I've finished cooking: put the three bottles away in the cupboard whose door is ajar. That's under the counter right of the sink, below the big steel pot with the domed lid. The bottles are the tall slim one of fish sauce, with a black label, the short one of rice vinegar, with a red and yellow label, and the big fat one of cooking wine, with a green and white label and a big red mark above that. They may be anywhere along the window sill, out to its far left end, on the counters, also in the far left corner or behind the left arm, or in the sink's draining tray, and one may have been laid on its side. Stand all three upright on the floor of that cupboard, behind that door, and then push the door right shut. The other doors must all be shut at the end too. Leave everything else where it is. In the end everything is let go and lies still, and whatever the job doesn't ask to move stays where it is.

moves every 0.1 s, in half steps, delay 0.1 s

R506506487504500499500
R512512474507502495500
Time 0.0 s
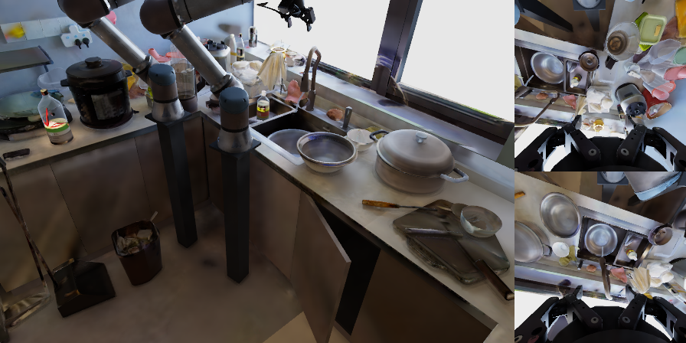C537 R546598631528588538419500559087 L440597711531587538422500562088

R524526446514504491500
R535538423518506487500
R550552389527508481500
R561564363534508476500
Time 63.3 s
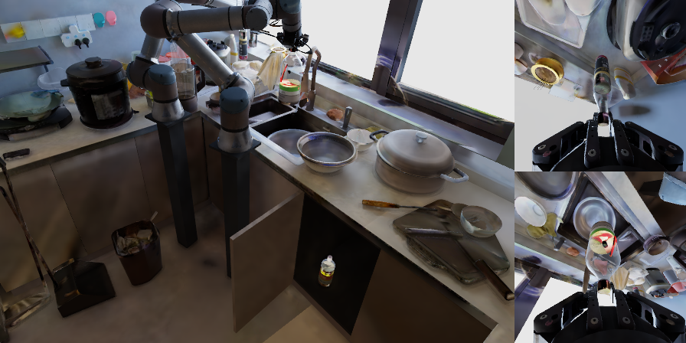C537 R544617627514572567402500521027 L479633834519571568404500527023

R547460242506506498490 L504472483500502500490
R542478240506510498490 L509444462500504500490
R536494247506514498490 L515416445500508500490
R531514257506518498490 L524384422498512501490
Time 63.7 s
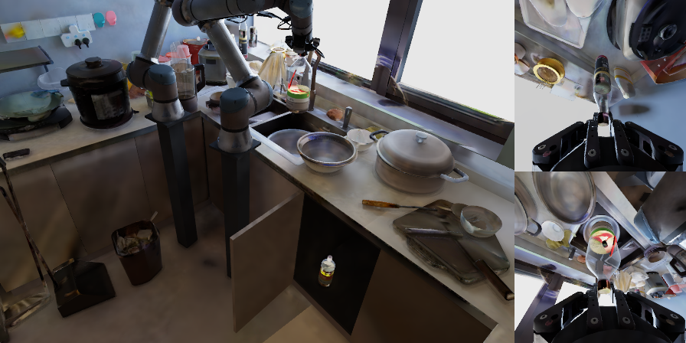C537 R550614596517571568403500525027 L479627831520571568404500529023

R528528265504520499490 L529358403498514501490
R525544268502524499490 L534338387498516501490
R524554270502526499490 L535326373500518500490
R522564271502528499490 L536334353500522500490
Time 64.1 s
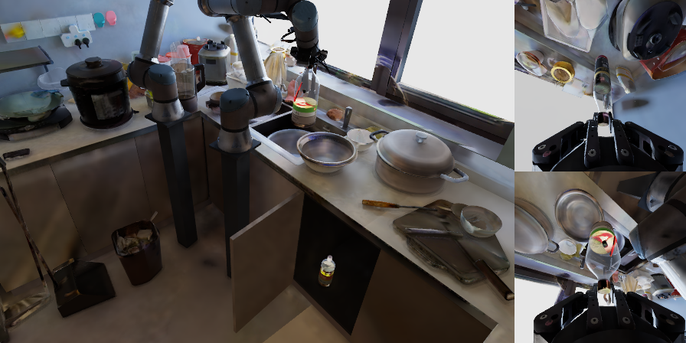C537 R554618572523571567405500532027 L482611820524571566406500534023

R519574274502530499490 L536344336500524500490
R518582277500530500490 L532374314500528500490
R516588280500530500490 L530400298498532501490
R516598284500530500490 L526434282498536501490
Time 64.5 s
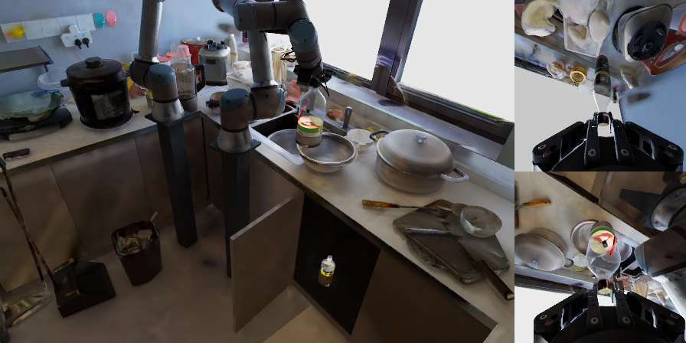C537 R556626544531571564410500544027 L487593801530571564410500543023

R515604287502530499490 L523462273498538501490
R514614291502528499490 L519492270500538500490
R515622297502528499490 L516514267500538500490
R512636307500524500490 L515536270500538500490
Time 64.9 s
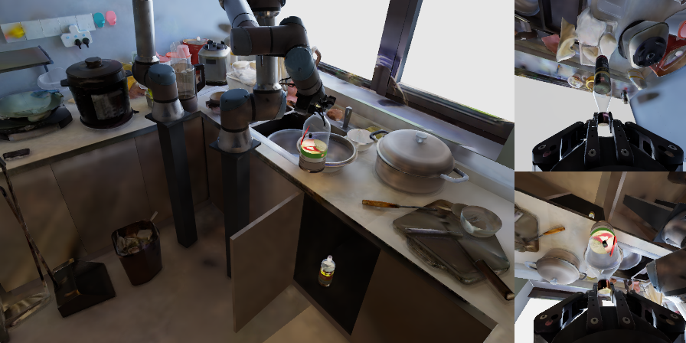C537 R558639519539570560416500554027 L489589774540571558417500556023

R509648317500522500490 L513550270500538500490
R506670341500516500490 L517566275500534500490
R503686362500512500490 L518576279500532500490
R503704390502508499490 L526592287500524500490
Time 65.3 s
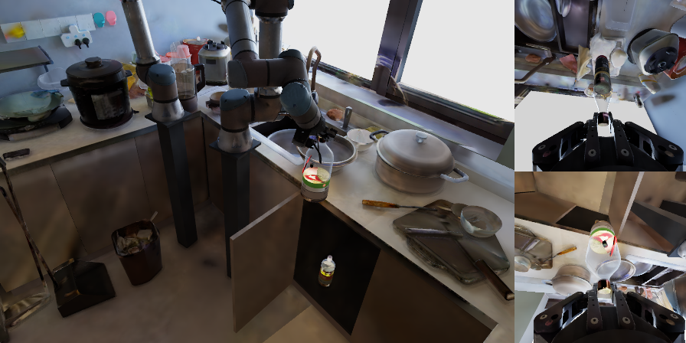C537 R560657497543571556421501561027 L491595747548571551427500568023

R504718415 L531606295500516500490
R508724433 L545626314500502500490
R515730445502504499490 L553642330500490500490
R521732454500506500490 L569662367500470500490
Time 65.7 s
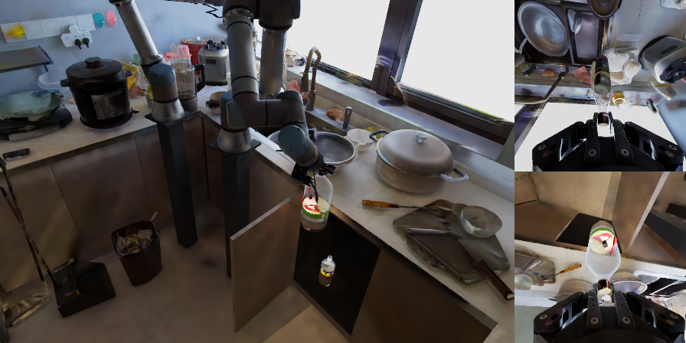C537 R560683486544570555422500562027 L496608723550572549430500572023

R527732458500508500490 L580678397500454500490
R531732464500510500490 L588688428502442499490
R534732466502510499490 L594696449502434499490
R537734469502512499490 L581694465502440499490
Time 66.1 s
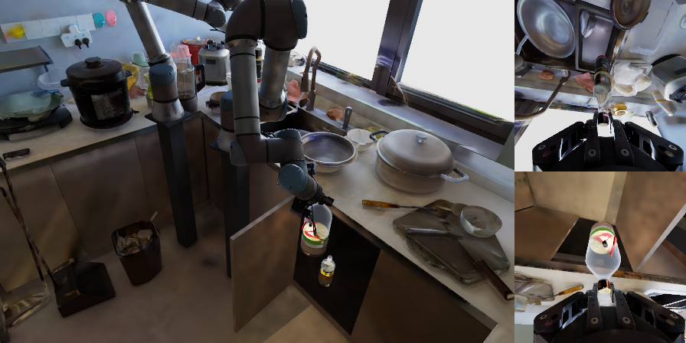C537 R563711481546571554424500565027 L506629711540572557418500557023

R540734470502512499490 L569690474502448499490
R544732470500512500490 L547684482502464499490
R545732472500512500490 L528678489502478499490
R546732474500514500490 L515674494502488499490
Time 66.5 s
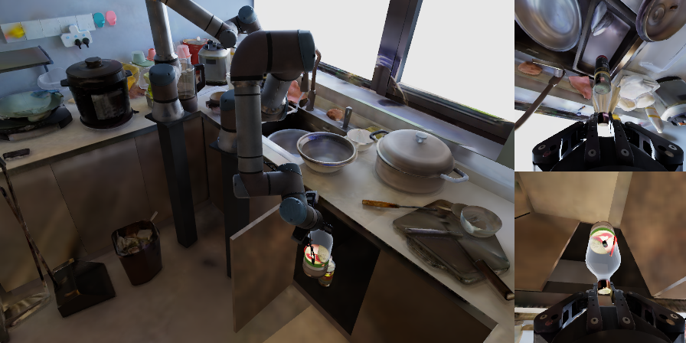C537 R568739476549571551427500568027 L514652708528572564408500539023

R548732473502514499490 L505670496502494499490
R548732473502514499490 L501654497
R548734475502514499490 L497638499
R552732480502514499490 L497612499
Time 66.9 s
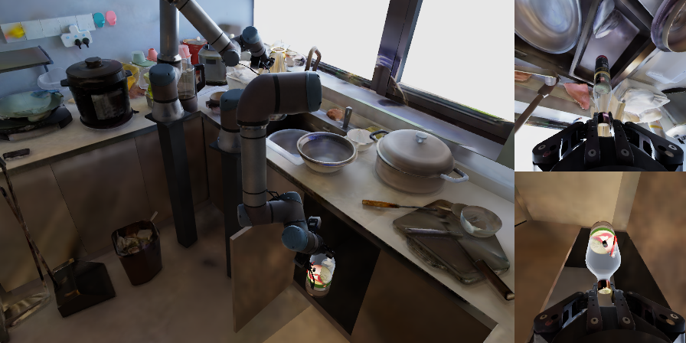C537 R574767472552571549431500573027 L515671708526571565407501537023

R556730485500514500490 L497592499
R574722502500512500490 L497568499
R588714518500512500490 L497552499
R611690545500510500490 L497534499
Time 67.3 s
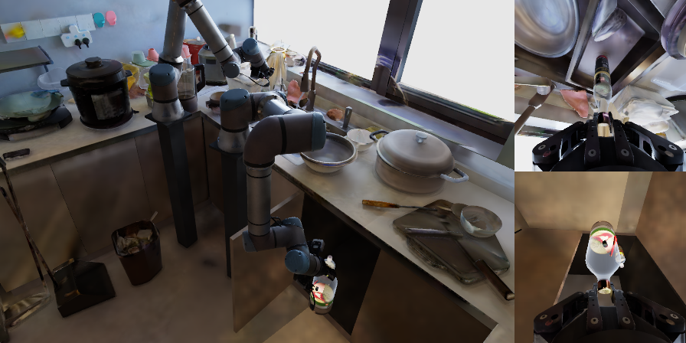C537 R583797471554571545436500577027 L515682708526571565407501537023

R631670568502508499490 L497522499
R647638594502506499490 L499514498
R659612613 L499508498
R666588625 L499506498
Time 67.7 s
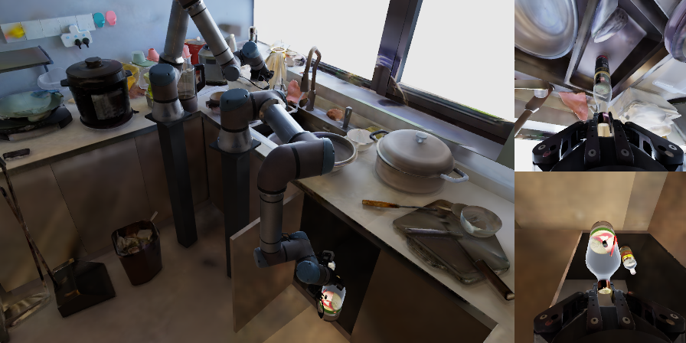C537 R600816480555571544438500578027 L515684708526571565407501537023

R671574634
R669564635
R665558634
R644552619
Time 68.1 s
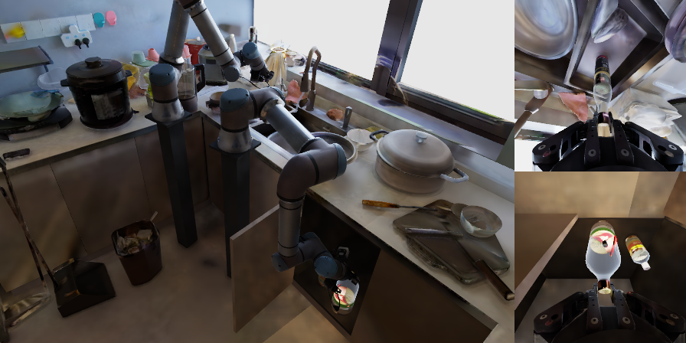C537 R620824496556571544438500579027 L515684708526571565407500537023

R625548604
R589548575
R560548550
R535542530
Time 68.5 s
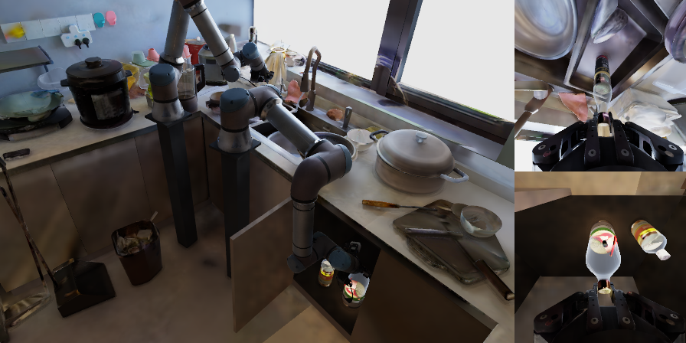C537 R631829505556571544438500579027 L514685708526571565407500537023

R517538517
R510526509
R504516505
R501508504
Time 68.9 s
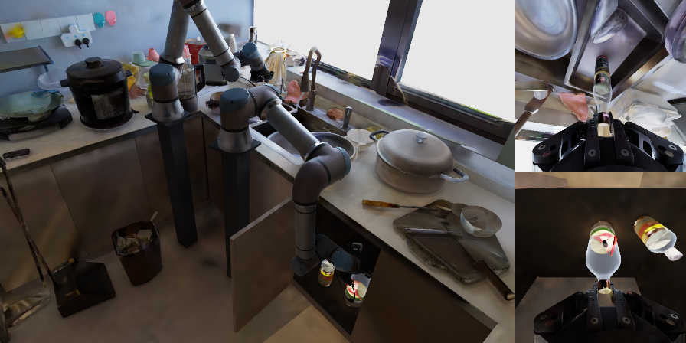C537 R633833507556571544438500579027 L514685708526571565407500537023

R501504502
hold
hold
hold
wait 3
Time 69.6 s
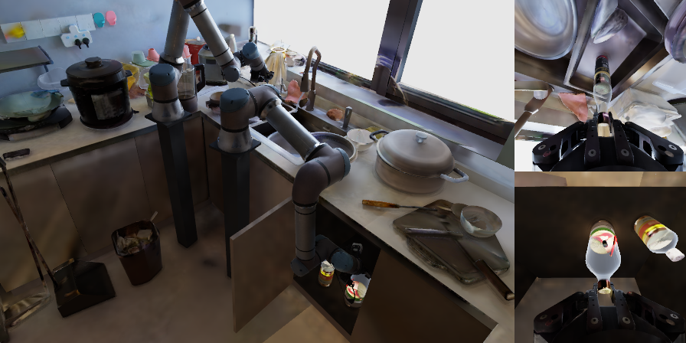C537 R633834507556570544438500579027 L514685708526571565407500537023

R500500500500500500535 L500498500500500500539
R500500500500500500535 L500498500500500500539
R500500500500500500535 L500498500500500500539
R500500500500500500535 L501500502500500500539
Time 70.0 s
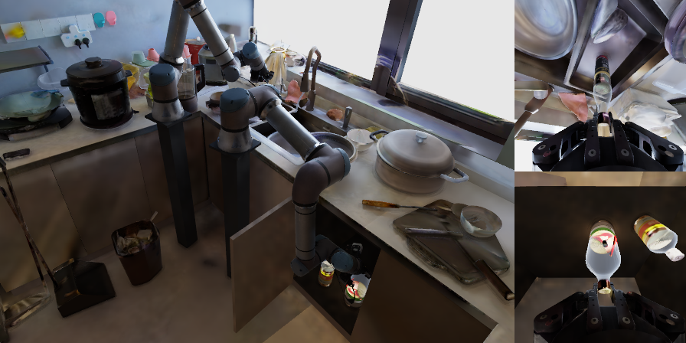C537 R634834507556570544438500579046 L515684708526571565407500537042

R500500500500500500524 L498502501500500500528
R500500500500500500508 L498502501500500500512
hold
hold
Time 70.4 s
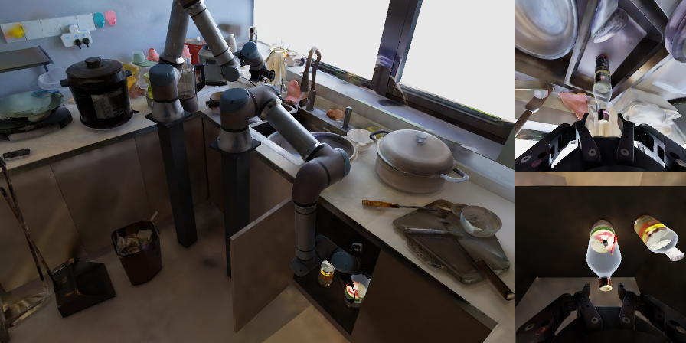C537 R634834507556570544438500579062 L515684708526571565407501537062

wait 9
R491490493 L498488490
R482478486 L493478481
R463456469 L485454461
R446434454 L477434445498500501500
R419418433 L454416468482508503506
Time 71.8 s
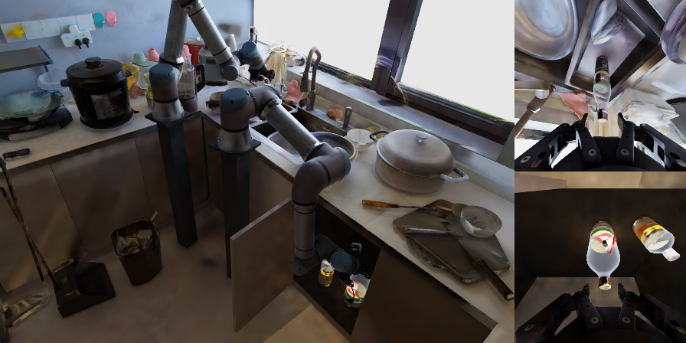C537 R631831505556570544438500579062 L513681705526571565407500537062

R395408416 L434402500466516507506
R371406397 L409402548448524509513
R354408387 L390402587437530509513
R343408380 L373392587442530509513
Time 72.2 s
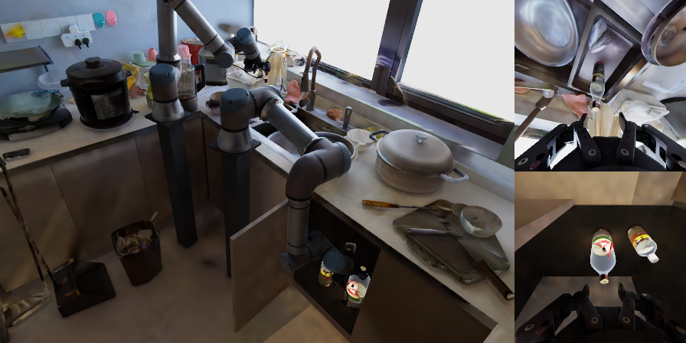C537 R618820495556570544438500579062 L505671706527581552409503542068

R337408376 L358380576451530506512
R334398386499500503500 L346366544469524503508
R334388396500498504500 L339358515484520502507
R339368425500498511500 L339350493496516501500
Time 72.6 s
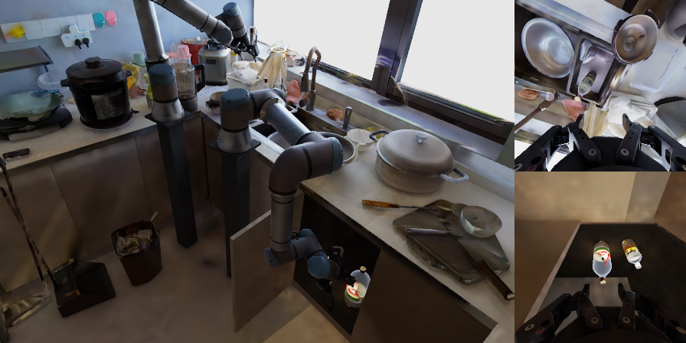C537 R599809480555571544438500579062 L488657715529590532415509551080

R344350450501496515500 L341346482504514500500
R361332489501494519500 L347340479509512501500
R375320520502494523500 L351336480511510500500
R391312550501492525500 L358328481511510502500
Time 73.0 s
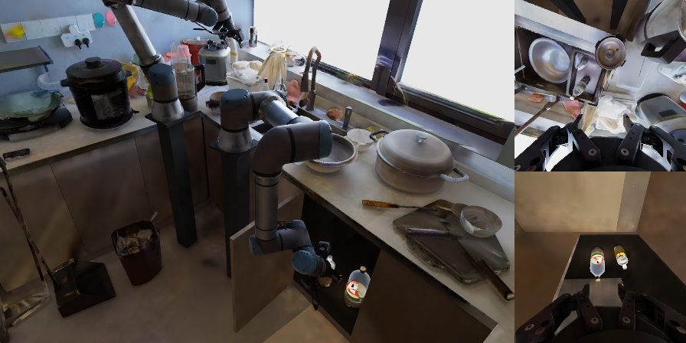C537 R581791475550574545437495577062 L469638713530590532418508556082

R402308569502492527500 L364324486511510502500
R411306581503492529500 L372324489511510502505
R418306589503492529500 L379324493512508504505
R426304592504492526500 L393342494511508502506
